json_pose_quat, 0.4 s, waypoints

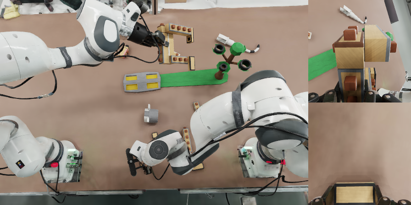R -49 92 14, -8 25 -97, 96 29 0, 63. L 413 -23 377, 6 -77 -63, -30 -62 73, 31. Camera -94 18 1032, 35 1 -94, -1 -100 -1
{"right": {"position": [-0.049, 0.092, 0.014], "rotation": [0.106, -0.591, -0.796, -0.078], "gripper": 0.063}, "left": {"position": [0.413, -0.023, 0.377], "rotation": [0.419, 0.895, -0.126, 0.093], "gripper": 0.031}}

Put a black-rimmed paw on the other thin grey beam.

{"right": {"position": [-0.049, 0.092, 0.019], "gripper": 0.023}, "left": {"position": [0.412, -0.018, 0.376], "rotation": [0.416, 0.896, -0.124, 0.093], "gripper": 0.000}}
